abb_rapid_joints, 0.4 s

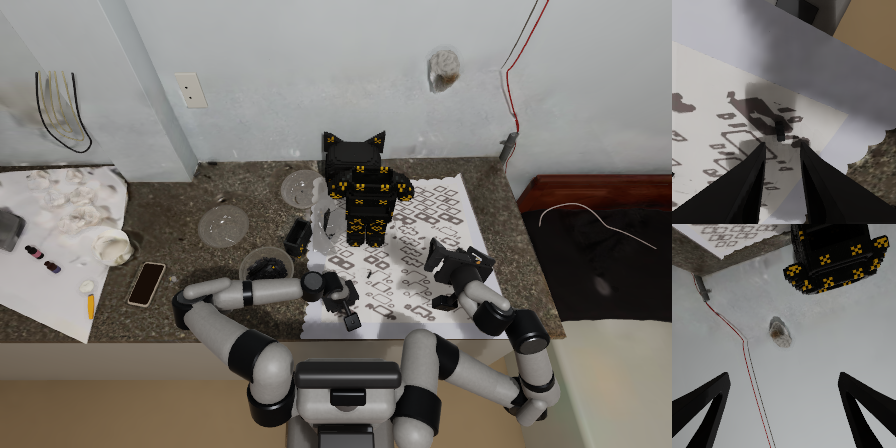R joints 13 68 112 -142 25 -48 -91, 275 -243 425, 93 0 -36, 10 96 27, 89. L joints -63 48 -79 -135 -30 13 -81, 282 6 44, 0 1 -100, -38 92 1, 29. Camera -121 22 1140, 54 -1 -84, -1 -100 0
T_ROB_R: MoveAbsJ [13.4,68.1,111.7,-141.8,24.7,-48.3,-91.2], vmax, fine, tool0;
T_ROB_R: g_MoveTo 89.0;
T_ROB_L: MoveAbsJ [-62.9,48.3,-79.0,-135.4,-30.1,12.8,-81.2], vmax, fine, tool0;
T_ROB_L: g_MoveTo 28.7;

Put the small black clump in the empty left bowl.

T_ROB_L: MoveAbsJ [-63.3,47.1,-80.7,-134.2,-29.9,17.4,-79.0], vmax, fine, tool0;
